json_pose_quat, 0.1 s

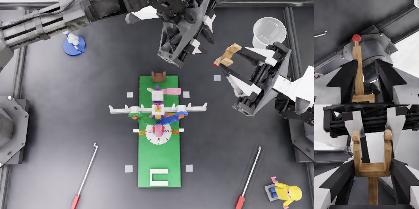R 91 -146 288, 48 85 20, 83 -52 20, 37. L 129 -109 273, -6 -56 -82, 82 -50 28, 21. Camera -156 -7 800, 29 1 -96, -1 -100 -1
{"right": {"position": [0.091, -0.146, 0.288], "rotation": [0.320, -0.509, -0.373, -0.707], "gripper": 0.037}, "left": {"position": [0.129, -0.109, 0.273], "rotation": [0.248, 0.851, 0.433, -0.163], "gripper": 0.021}}

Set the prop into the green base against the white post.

{"right": {"gripper": 0.000}, "left": {"position": [0.121, -0.109, 0.281], "rotation": [0.243, 0.848, 0.437, -0.174], "gripper": 0.022}}
